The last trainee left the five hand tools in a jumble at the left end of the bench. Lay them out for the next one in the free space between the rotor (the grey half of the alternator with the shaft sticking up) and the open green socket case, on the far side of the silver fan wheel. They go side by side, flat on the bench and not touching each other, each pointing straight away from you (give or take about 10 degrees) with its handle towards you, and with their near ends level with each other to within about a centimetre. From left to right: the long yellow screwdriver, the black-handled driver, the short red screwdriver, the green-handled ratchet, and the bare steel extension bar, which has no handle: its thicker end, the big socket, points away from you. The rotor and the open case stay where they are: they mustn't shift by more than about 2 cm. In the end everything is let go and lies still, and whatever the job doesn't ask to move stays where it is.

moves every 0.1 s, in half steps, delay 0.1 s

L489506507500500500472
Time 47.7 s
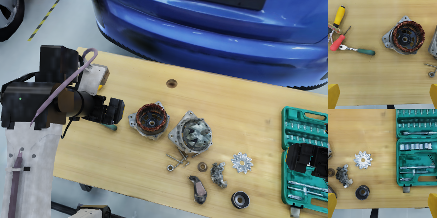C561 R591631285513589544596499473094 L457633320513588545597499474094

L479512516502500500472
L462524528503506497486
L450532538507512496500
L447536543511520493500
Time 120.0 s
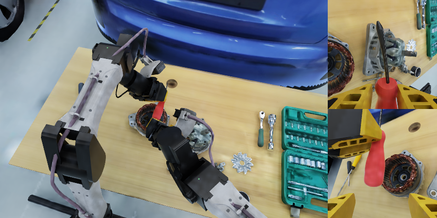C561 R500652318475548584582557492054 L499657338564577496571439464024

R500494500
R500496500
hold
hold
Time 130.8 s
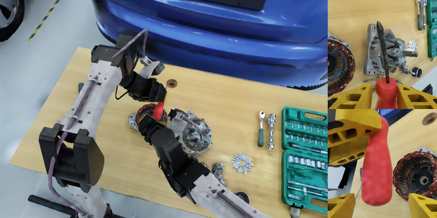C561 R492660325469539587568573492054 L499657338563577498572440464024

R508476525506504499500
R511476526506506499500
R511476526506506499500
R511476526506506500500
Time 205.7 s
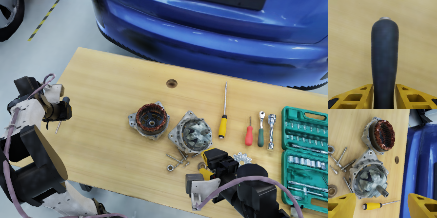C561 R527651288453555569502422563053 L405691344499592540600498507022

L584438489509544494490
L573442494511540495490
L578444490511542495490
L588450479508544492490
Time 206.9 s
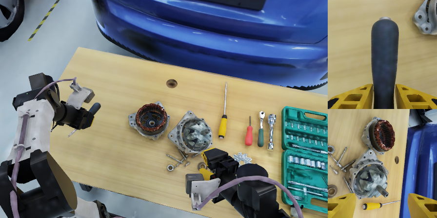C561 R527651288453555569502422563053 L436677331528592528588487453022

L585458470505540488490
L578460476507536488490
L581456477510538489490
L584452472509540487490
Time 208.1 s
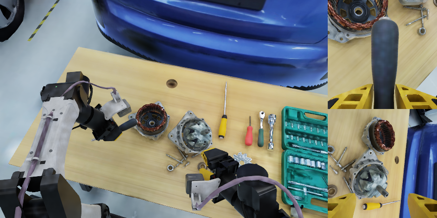C561 R527651288453555569502422563053 L464669316545589501552475418022

L582444473509536485490
L575448477509532485490
L576448476510534483490
L581448469506536482490
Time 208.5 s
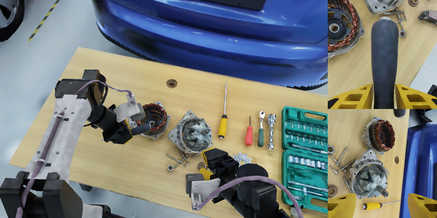C561 R527651288453555569502422563053 L474666312547588493536473411022

L575452472506532482490
L577456472504532483490
L582460466502534483490
L577464470500530484490
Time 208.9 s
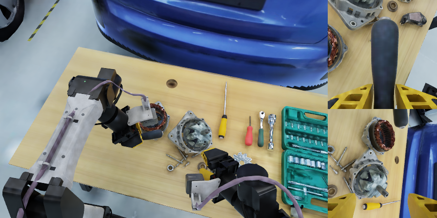C561 R527651288453555569502422563053 L484662307548586485519472406022

L579472469498526484490
L576476468497522486490
L576478468497520486490
L557478479497510486490
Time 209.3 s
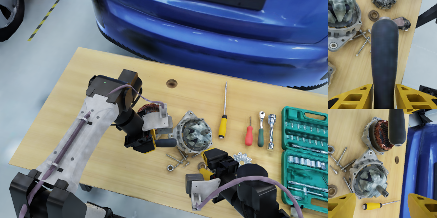C561 R527651288453555569502422563053 L495660301547585475501471404022

L547484484497504488490
L548488486498502490490
L546490480496502491490
L542492477494500491490
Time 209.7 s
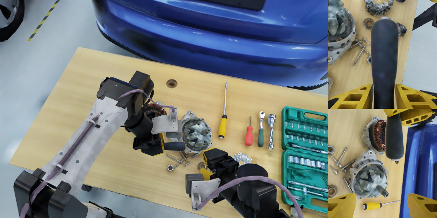C561 R527651288453555569502422563053 L500660300548584475498473404022

L533494477492500492490
L529498476490500492490
L525500477492500492490
L525502477492500492490
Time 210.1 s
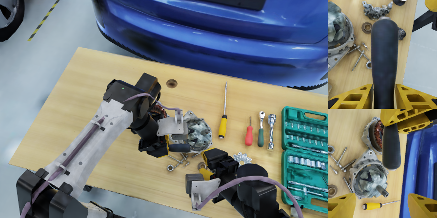C561 R527651288453555569502422563053 L503661299548584475498473404022

L525502477492500494490
L523496478494500491490
L519492479494500491490
L516488481494500491490
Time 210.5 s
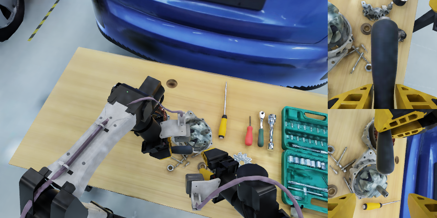C561 R527651288453555569502422563053 L504664299548584474498472404022

L516486481496500491490
L516484481496502491490
L516484481496502491490
L516484481496502491490
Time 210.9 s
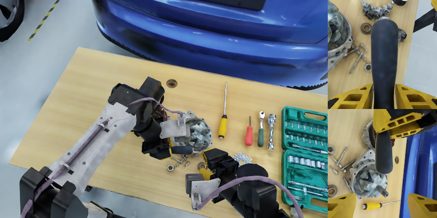C561 R527651288453555569502422563053 L504664299548584474499472404022

L516484481496502491490
L516484481496502491490
L516484481496502491490
L516484481496502491490
L512484484496500493490
L507488488
L502492493
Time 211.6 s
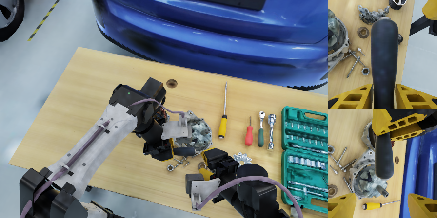C561 R527651288453555569502422563053 L506662297550582473497470405022

L501496496
L499498496
L499498496
L499498496
L499498496
L499498496
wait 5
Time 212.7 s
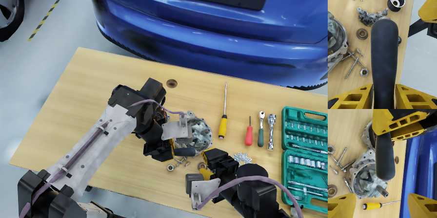C561 R527651288453555569502422563053 L506662296551582473497470405022

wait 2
R492506510500498498500
R483514521501498496500 L496502499502500500490
R475520529500498494500 L495502497
R476524529500500494500 L496502499503498497490
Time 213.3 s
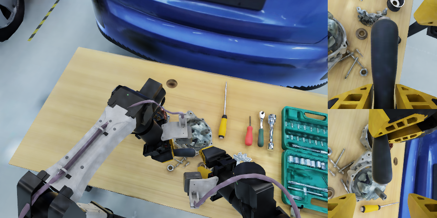C561 R525652290452554569501422562053 L506662296551582473497470405022

R484520525500500494500 L497502503
R492514517 L497502505
R493514514 L498500507
R491512515501502496500 L500500508
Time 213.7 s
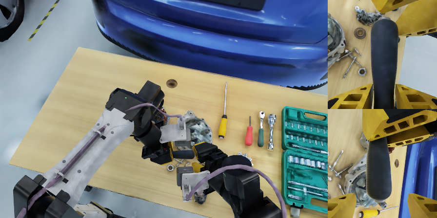C561 R522655293453555569499422562053 L506662295552581473497470405022

R491512515 L500500508
R491512515500500494500 L500500508
R495510512 L501500510
R493508512 L501500510
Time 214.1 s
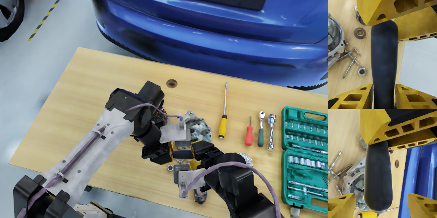C561 R520656295454556569498422562053 L506662295552581473497470405022

R493504514 L501500510
R495504512 L501500510
R498502507 L500500508
R497498505 L500500506
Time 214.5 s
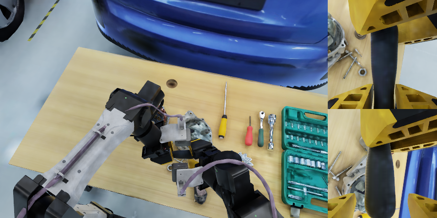C561 R520658296454556569497422563053 L506662295552581473497471404022

R497498505 L499500504
R497498505 L499500504
R500498506 L499500504
R500498506 L499500504
R497498505 L499500504
R499498504 L499500504
R500498506
R500498506
R499498504
R500498506
R500498506
R500498506
R499498504
R499498504
R499498504
R499498504
R499498504
R499498504
R499498504
R499496504
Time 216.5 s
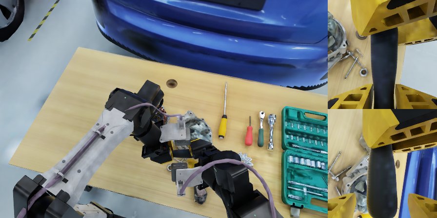C561 R519658297454557569497422562053 L506662295552581474497471404022

R499496502
R499494502
R499494502
R499494502
R499494502502500500460
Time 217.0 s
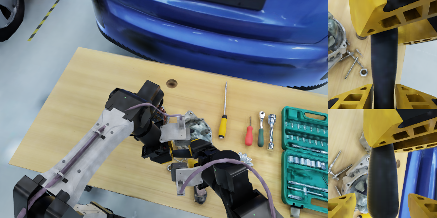C561 R519658297455557569497422562053 L506662295552581474497471404022

R498494500502500500460
R498494500502500500468
R498494500502500500476
R498494500500500500476
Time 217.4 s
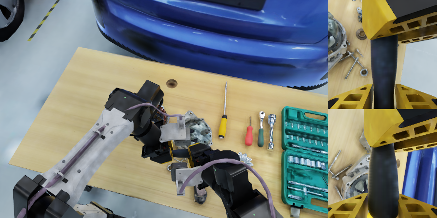C561 R519658297455557569497422562025 L506662296552581474497471404022

R498494500500500502476
R498494500
R498494500
R498494500
R498494500
R498494500
R498494500
R498494500
R498494500
R498494500
R498494500
R498494500
R498494500
R498494500
R498494500
R498494500
R499494502
R499494502
R498494500
R498496500
R498496500
R498496500
R498496500
R498496500
R498496500
R498496500
R498496500 L500500500500500500532
R498496500 L500500500500500500532
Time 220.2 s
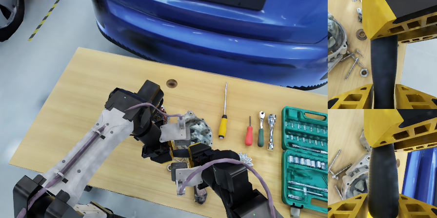C561 R520658297455557569496422562025 L506662296552581474497471404025

L500500500500500500524
R502506500
R504508499
R504508499
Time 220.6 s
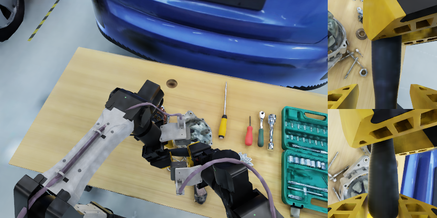C561 R519656297454556569498421562025 L506663296552581474498470405052

R504508499 L493488504
R504508499 L485478506
R516506490 L473460515
R527504478 L462448522504500499500
R546502478498504500490 L454450539510494498500
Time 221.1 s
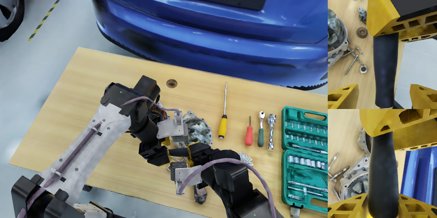C561 R519656296454555569498421562025 L503658297552581474500469405052

R562508486496510501490 L447458551515486496500
R557524489492510500490 L454474545514486497500
R555536496486516503490 L452484545512484497500
R555540504484524508490 L447488549512482499500
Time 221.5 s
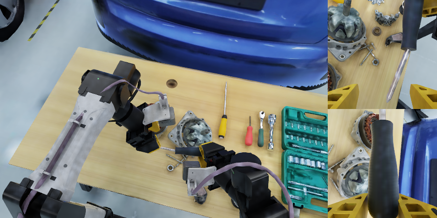C561 R527652296456553573505420560025 L495651305556581484509475404052

R556540510479532514490 L447490551512482499500
R553540513478538518490 L452494547510484499500
R552542518476540521490 L464500536506492500500
R553542521474544521490 L471502530
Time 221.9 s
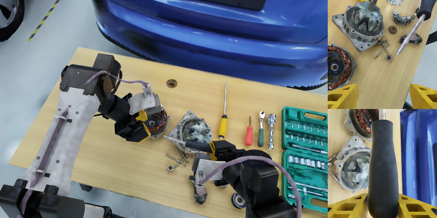C561 R534653299463553576520425563025 L487649313558581494520479404052

R556536527476546521490 L482502517
R557528529479548522490 L489502507
R556518533483548521490 L496500499
R557510535485548522490 L495498497
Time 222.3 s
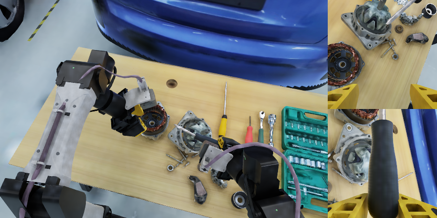C561 R541657303472559576541436565025 L485649317558581496521480404052

R557510535485550522490 L495500497
R557510535485550522490 L496500499
R556510533485550520490 L495500497
R556514533483550521490 L495500497
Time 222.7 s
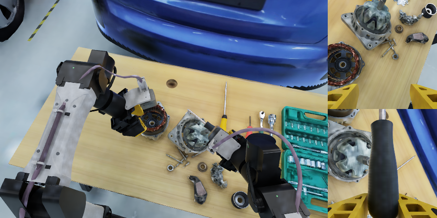C561 R547658309482561577562447557025 L485649317558581496521480404052

R557516531483550521490 L495500497
R557518531483550521490 L495500497
R557520529485550520490 L496500499
R555522529485550520490 L496500499
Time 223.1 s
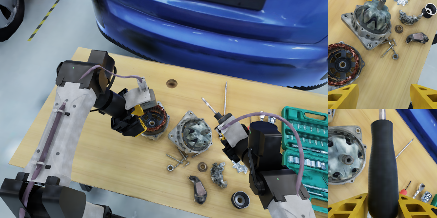C561 R554660315492567574581461544025 L485649317558581496521480404052

R555528527483550521490 L496500499
R555530527483550521490 L496500499
R554534525484550519490 L496500499
R554534523484550519490
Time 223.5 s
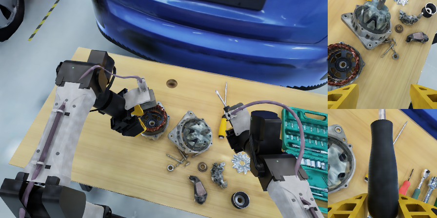C561 R559663320499572570592473530025 L485649317558581496520481404052

R551540520484550519490
R551542520484550519490
R547546515482550519490
R545548513482550519490
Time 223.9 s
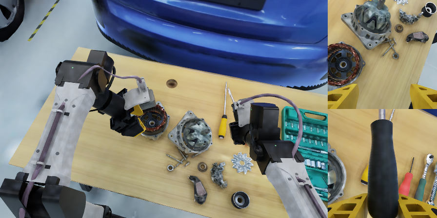C561 R564669325506578562599487508025 L485649317558581496520481404052

R540552510484550519490
R537556507484550519490
R534566504486546516490
R531570500487540514490
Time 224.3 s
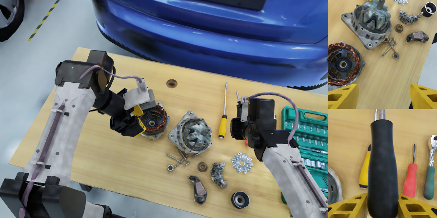C561 R567675327508583555599497489025 L485649317558581496520481404052

R529556499489532507490
R525552494492522502490
R525548494494514500490
R524552488493510498490
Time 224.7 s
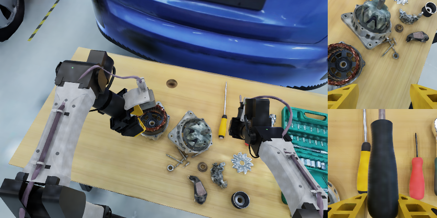C561 R568681330510584553597504476025 L485649317558581496520481404052

R523560478488508495490
R518562473486506495490
R518558473486506495490
R518556473486506495490
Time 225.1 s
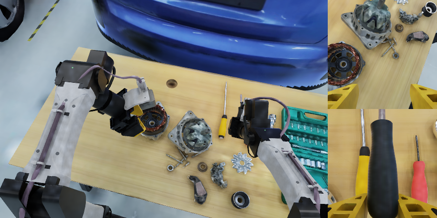C561 R569685331510584554597505475025 L485649317558581496520481404052

R518556473486506495490
R518558473486504495490
R518552473486504493490
R517546471486504493490
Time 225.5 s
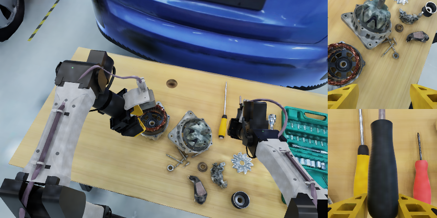C561 R569687331510584553597505474025 L485649317558581496520481404052

R518540473488504495490
R518538473488504495490
R518538473488504495490
R518538473488504495490
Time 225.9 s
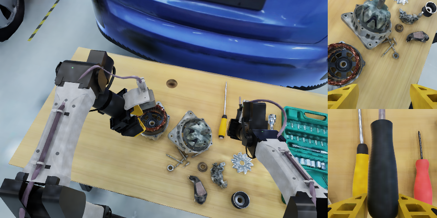C561 R569688331510584553597505474025 L485649317558581496520481404052

R518538473488504493490
R518536473488504493490
R518536473488504495490
R518536473488504495490
R518536473488504495490
R518536473488504495490
R518536473488504495490
R517530477490504494490
R511518487493502496490
R507508494
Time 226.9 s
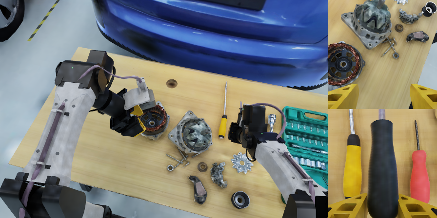C561 R570692328512586550596503473025 L485649317558581496520481404052

R505504497
R503504497
R503504497
R503504497
R503504497
R503504497
R503504497
R501502498
hold
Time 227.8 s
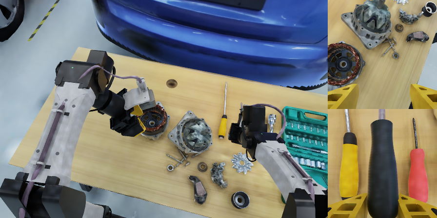C561 R571692327513586549596502472025 L485649317558581496520481404052

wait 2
R500514498
R499528496
R499540496501500498490
R499542494
R497534495
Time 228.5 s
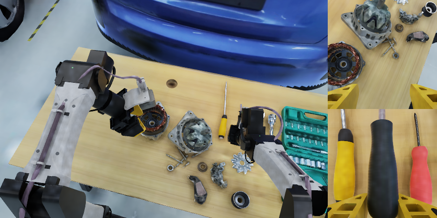C561 R571697327513586549596501472025 L485649317558581496520481404052

R495520497
R496516499
R496516499
R495520497
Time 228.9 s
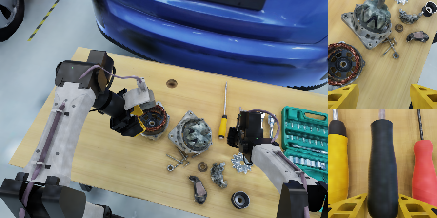C561 R571700327514586549596501471025 L485649317558581496520481404052

R495520497
R494518500
R494516500
R494510500
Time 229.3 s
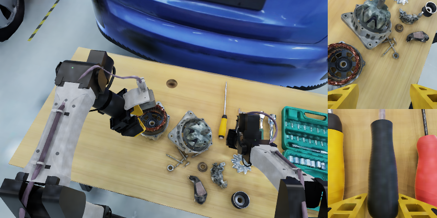C561 R571703326514586549596501471025 L485649317558581496520481404052

R496506499
R496504499
R494502500
R494502500
R496502499
R496502499
R496502499
R494502500
R494502500
R496502499
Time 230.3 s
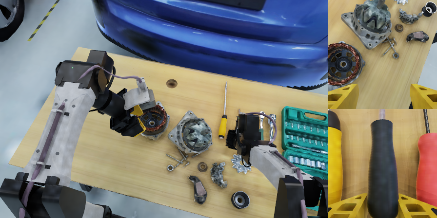C561 R571704326514586549596501471025 L485649317558581496520481404052

hold
hold
hold
hold
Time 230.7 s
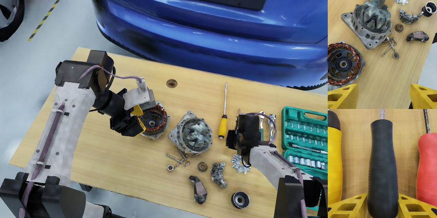C561 R571704326514586549596501471025 L485649317558581496520481404053

R498500499500498498514
R498500500500498498508
R498502499500498498506
R496500501
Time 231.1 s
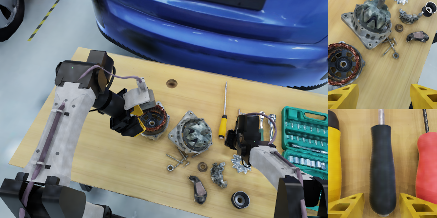C561 R572704326515586549596500471033 L485649317558581496520481404053

R496500501
R496500501
R494500501
R494486501
R494472501
R495448503
R495416514506498500500
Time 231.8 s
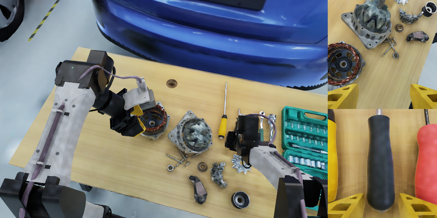C561 R572705324515588545596499471033 L485649317558581496520481404053

R497378528511498501500
R499356535513498501500
R500354533511498503540
R503364526507498504540
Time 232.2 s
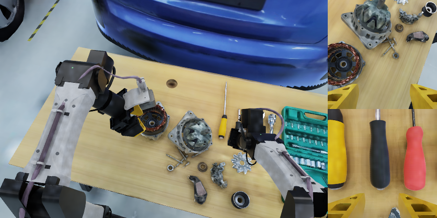C561 R572694322514591540596497471044 L485649317558581496520481404053

R505376521505498505540
R505384519506498507522
R508394516508498506511
R508402514510498506500
